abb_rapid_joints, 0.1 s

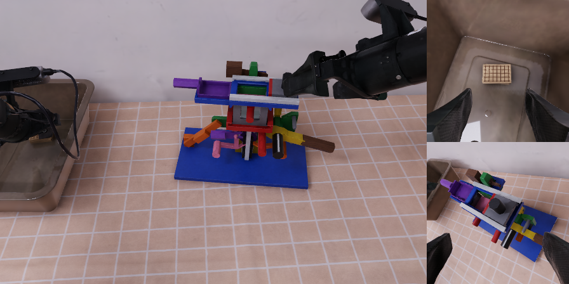R joints 9 94 -75 45 45 -33, 415 -125 224, 46 58 -67, 41 -81 -42, 99. L joints 10 117 -74 2 15 -7, 502 382 64, 59 13 -80, 21 -98 0, 60. Camera 14 18 543, 68 2 -73, -1 -100 -3
T_ROB_R: MoveAbsJ [9.3,94.3,-74.8,45.0,44.6,-33.1], vmax, fine, tool0;
T_ROB_R: g_MoveTo 99.3;
T_ROB_L: MoveAbsJ [9.7,116.8,-73.8,2.4,14.7,-6.5], vmax, fine, tool0;
T_ROB_L: g_MoveTo 59.7;

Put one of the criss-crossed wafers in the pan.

T_ROB_R: g_MoveTo 100.3;
T_ROB_L: MoveAbsJ [10.0,116.7,-73.9,1.7,14.4,-6.0], vmax, fine, tool0;
T_ROB_L: g_MoveTo 60.2;
